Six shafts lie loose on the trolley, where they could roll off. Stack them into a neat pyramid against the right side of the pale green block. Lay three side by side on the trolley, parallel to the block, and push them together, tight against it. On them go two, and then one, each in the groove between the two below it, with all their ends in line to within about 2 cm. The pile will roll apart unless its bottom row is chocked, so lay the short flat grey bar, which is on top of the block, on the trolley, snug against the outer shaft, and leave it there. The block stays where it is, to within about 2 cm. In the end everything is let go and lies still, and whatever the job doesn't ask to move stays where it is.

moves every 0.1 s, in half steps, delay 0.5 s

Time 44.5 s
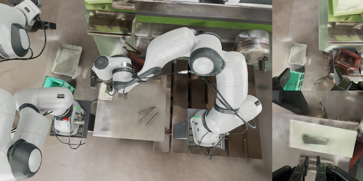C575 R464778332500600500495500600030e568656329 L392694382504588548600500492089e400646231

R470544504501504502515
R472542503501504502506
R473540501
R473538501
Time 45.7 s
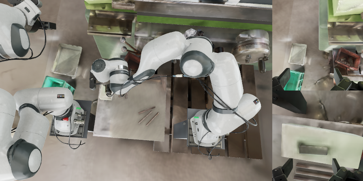C575 R461789333502600500496500600082e563663329 L392694382504588548600500492089e400646231

R472520499
R472520499
R476520497
R482516497
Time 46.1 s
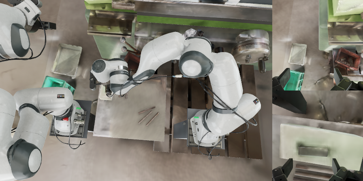C575 R461790333502600500496500600082e562664329 L392694382504588548600500492089e400646231

R489508499
R496502501
R501496504
R503494503
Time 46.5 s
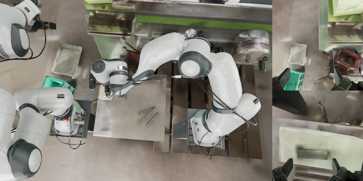C575 R458792333501600500497500600082e561665330 L392694382504588548600500492089e400646231

R504494501
R506496500
R506496500
R506496500
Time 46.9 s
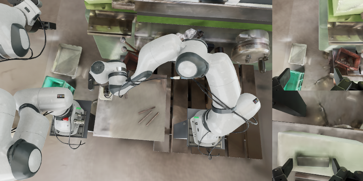C575 R457793332500600500497500600082e560667330 L392694382504588548600500492089e400646231

R506496500
R506496500
R506496500
R506496500
R506496500
R506496498
R506498498
R506498498
R504500499
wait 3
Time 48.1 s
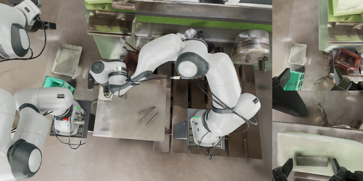C575 R457793333500600500497500600082e560667330 L392694382504588548600500492089e400646231

hold
R497500499498500501460
R497500499498500501460
R497500499498500501460
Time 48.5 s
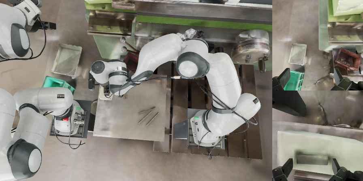C575 R457793333500600500497500600082e560667330 L392694382504588548600500492089e400646231

R497500499498500501460
R497500497498500501460
R497500497498500501460
R497500497498500501460
hold
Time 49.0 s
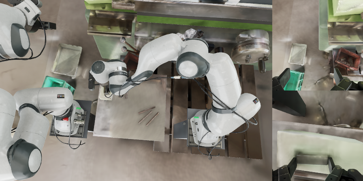C575 R457793333500600500497500600063e561667330 L392694382504588548600500492089e400646231

hold
hold
hold
R509476497
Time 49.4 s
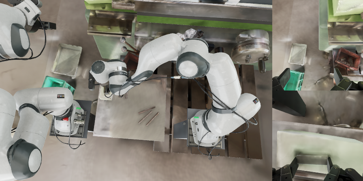C575 R457793333500600500497500600062e561666330 L392694382504588548600500492089e400646231

R522450497
R554454499500504500490
R585462501501506497490
R608476502503508497490
R597486500504508499490
R600490496506510498490
R601490494506512498490
R608488494506514498490
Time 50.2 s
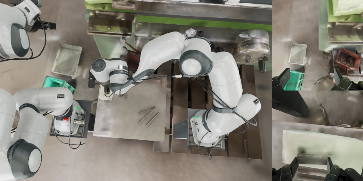C575 R460788332499600498498502600062e565663331 L392694382504588548600500492089e400646231

R590486498506512500490
R592486499506512500490
R595488500506512500490
R603490500506512500490
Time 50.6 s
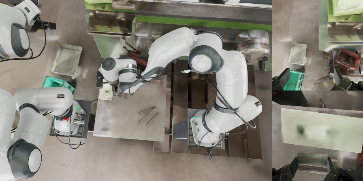C575 R473788332500600497501503600062e572656331 L392694382504588548600500492089e400646231

R584488499506510500490
R568514501506510500490
R549534503508508499490
R533544504508506499490
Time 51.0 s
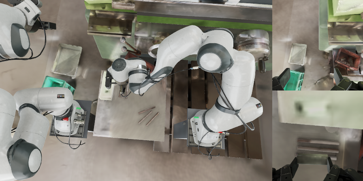C575 R486789331500600497506503600062e578649330 L392694382504588548600500492089e400646231

R517552507509504501490
R500552506507502502490
R487550504505502503490
R483546506
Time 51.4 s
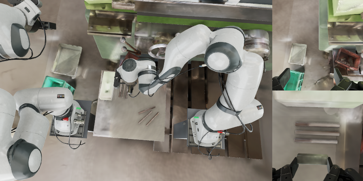C575 R497791331501600497510503599062e583646329 L392694382504588548600500492089e400646231

R478536509
R477532512507502502490e467524502
R475528515507500502490
R475526515507500502490
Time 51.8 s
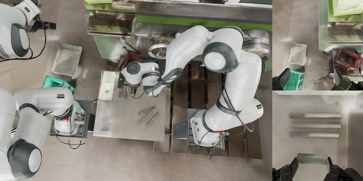C575 R501798330501600498511502599062e581647330 L392694382504588548600500492089e400646231

R477524512507500502490
R477524514507502502490
R479524513507502502490
R481520513507502502490
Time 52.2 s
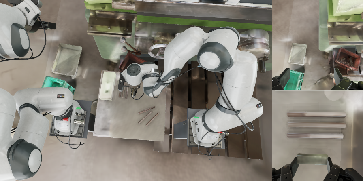C575 R501802330501600497512503599062e579650332 L392694382504588548600500492089e400646231

R483514512
R483510512
R485508511
R485508511
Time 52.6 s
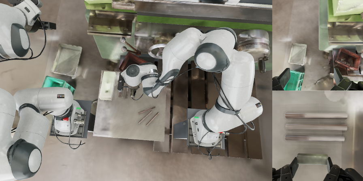C575 R500804330501600497511502599062e577652332 L392694382504588548600500492089e400646231

R486508509
R491506505
R495504504
hold
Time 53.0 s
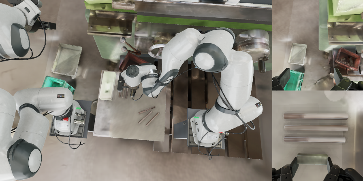C575 R499805330501600498512502599062e576653332 L392694382504588548600500492089e400646231

hold
hold
hold
hold
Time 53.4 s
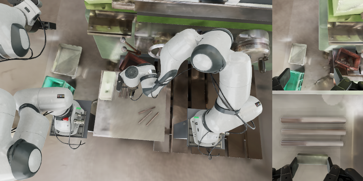C575 R497806331500600501512499599062e575654332 L392694382504588548600500492089e400646231

hold
R499502498
R497508499
R491514499
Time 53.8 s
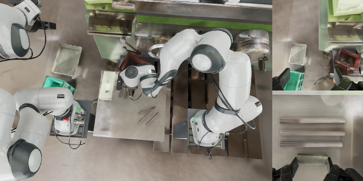C575 R497806332500600501512499599062e574654332 L392694382504588548600500492089e400646231

R487518500
R479518501
R473518501
R462514500
R456516500
R454520501
R454518501
R454522501498500494490
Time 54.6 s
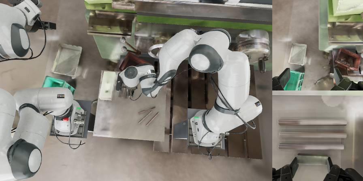C575 R495808332500600500512500599062e573656333 L392694382504588548600500492089e400646231

R456518500497502492490
R455518498496502493490
R458514495496502493490e473534502
R456516496496502493490e471538501
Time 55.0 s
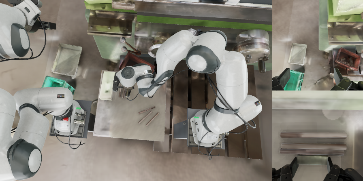C575 R489808332497600501511499599062e571658333 L392694382504588548600500492089e400646231

R452520495495502491490
R452524495495502491490e465546501
R448524494494502489490
R457528491493500492490
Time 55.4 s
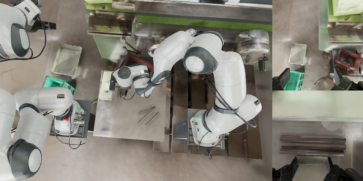C575 R485808333497600502511498599062e569660332 L392694382504588548600500492089e400646231

R500500500500500500490
R500500500
hold
hold
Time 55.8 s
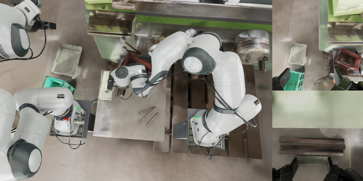C575 R479808334497600503513497599062e568661332 L392694382504588548600500492089e400646231

hold
R498500501
R496500499499500498490
R494504500497500497490
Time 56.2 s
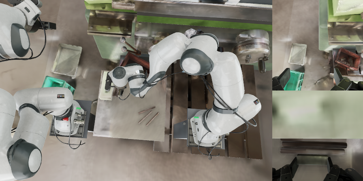C575 R478808334497600503512497599062e566663332 L392694382504588548600500492089e400646231

R492508501
R491510499496498495490
R492514496496498493490
R492510494493498492490
R490512495493498492490
R490512495493498492490
R490510495494498494490
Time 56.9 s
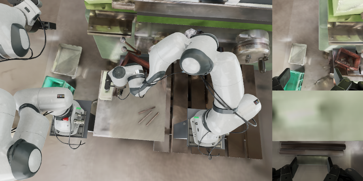C575 R477808335496600503513497599062e566663332 L392694382504588548600500492089e400646231

R490508495494498496490
R492508494493498498490
R500500500500500500490
hold
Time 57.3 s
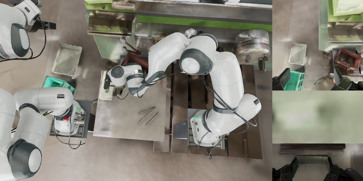C575 R477808335499600503513497599062e566664332 L392694382504588548600500492089e400646231

hold
hold
hold
hold
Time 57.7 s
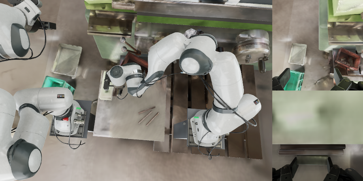C575 R477808335499600503512497599062e566664332 L392694382504588548600500492089e400646231

hold
hold
R500500500500500500514
R500500500500500500508
R500500500500500500508
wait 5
